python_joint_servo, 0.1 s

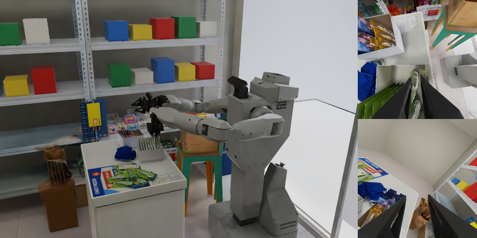R joints -37 -66 24 110 -43 -27 -1, 700 -342 250, 97 25 -3, 23 -82 52, 49. L joints 99 22 -94 -81 51 42 55, 625 -148 112, -2 -52 -85, -99 12 -4, 19. Torso joints -520. Base. Camera 1104 1664 904, -32 -88 -34, -94 34 0
right.servo_j([-0.643, -1.155, 0.416, 1.923, -0.743, -0.471, -0.020])
right.gripper.move(0.049)
left.servo_j([1.720, 0.380, -1.640, -1.414, 0.882, 0.732, 0.966])
left.gripper.move(0.019)
torso.move(-0.520)
base.move(0.000, 0.000, 0.000)

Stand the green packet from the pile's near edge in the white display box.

right.gripper.move(0.050)
left.servo_j([1.756, 0.388, -1.633, -1.410, 0.883, 0.742, 1.005])
left.gripper.move(0.020)
